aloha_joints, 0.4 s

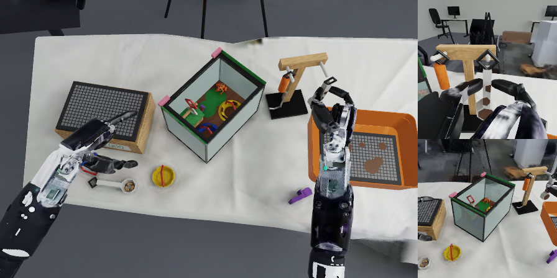R joints -27 -6 -7 -86 15 37 -6, 532 -227 160, 95 29 -13, 29 -96 0, 9, tips 20 7 147, 12 44 143, 0 30 93, -13 21 91, -33 33 92. L joints -13 45 -13 -108 -20 12 -26, 383 177 124, 34 -86 -38, 81 5 59, 94, tips 17 -30 146, 27 88 135, 28 31 78, 40 30 74, 52 31 72. Camera 143 -19 770, 37 5 -93, 12 -99 0
[-0.218, 0.786, -0.227, -1.878, -0.346, 0.210, -0.452, 1.00, 0.017, -0.030, 0.146, 0.027, 0.088, 0.135, 0.028, 0.031, 0.078, 0.040, 0.030, 0.074, 0.052, 0.031, 0.072, -0.479, -0.099, -0.127, -1.503, 0.256, 0.637, -0.101, 0.09, 0.020, 0.007, 0.147, 0.012, 0.044, 0.143, 0.000, 0.030, 0.093, -0.013, 0.021, 0.091, -0.033, 0.033, 0.092]

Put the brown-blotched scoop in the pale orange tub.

[-0.218, 0.786, -0.227, -1.878, -0.346, 0.210, -0.452, 1.00, 0.017, -0.030, 0.146, 0.027, 0.088, 0.135, 0.028, 0.031, 0.078, 0.040, 0.030, 0.074, 0.052, 0.031, 0.072, -0.461, -0.105, -0.124, -1.527, 0.254, 0.645, -0.092, 0.00, 0.020, 0.007, 0.147, 0.012, 0.045, 0.144, 0.000, 0.030, 0.093, -0.013, 0.021, 0.091, -0.033, 0.033, 0.092]
